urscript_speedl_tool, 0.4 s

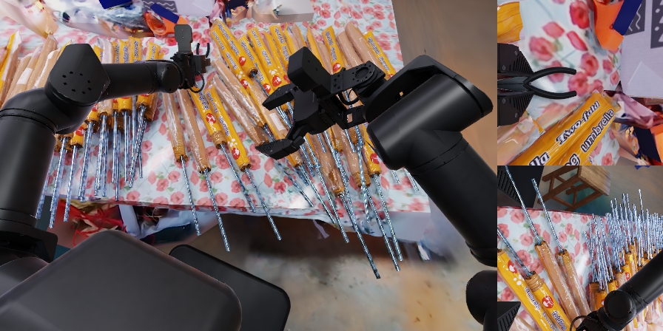R 20 503 302, -70 71 10, 15 1 99, 108. L -178 732 736, 1 67 74, 100 0 -1, 20. Camera 753, 0 92 39, 100 0 0

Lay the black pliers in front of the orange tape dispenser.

speedl(in_tool([0.000, 0.000, 0.000, 0.00, 0.00, 0.00]), a=5) # right
rq_move(1) # right
speedl(in_tool([0.010, 0.001, -0.021, 0.00, 0.00, 0.00]), a=5) # left
rq_move(181) # left
